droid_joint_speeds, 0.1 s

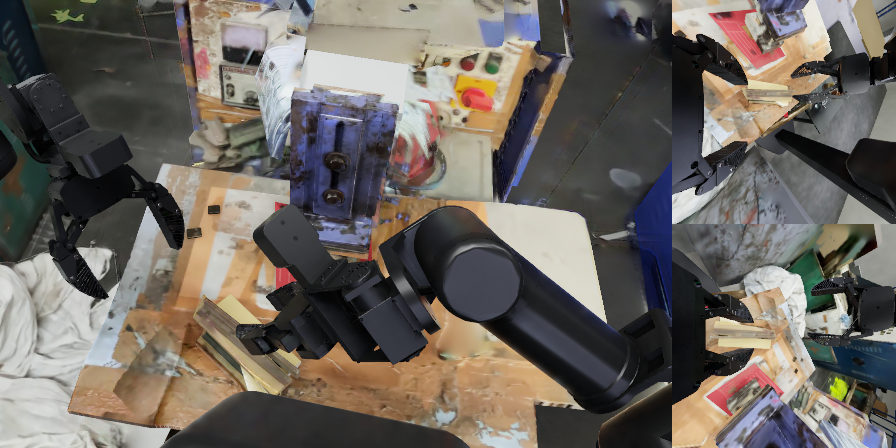R joints -61 -23 56 -115 -109 73 -51, 374 108 155, 30 57 -77, 88 -47 -1, 49. L joints -86 67 -87 -90 31 -12 -94, 391 263 177, -34 -46 -82, -82 57 2, 101. Camera 3 1 855, 61 4 -79, 15 -99 6

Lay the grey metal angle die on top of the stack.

[-0.24, -0.12, 0.14, -0.08, -0.14, -0.20, -0.02, 0.33, 0.00, 0.00, 0.00, 0.00, 0.00, 0.00, 0.00, 0.05]
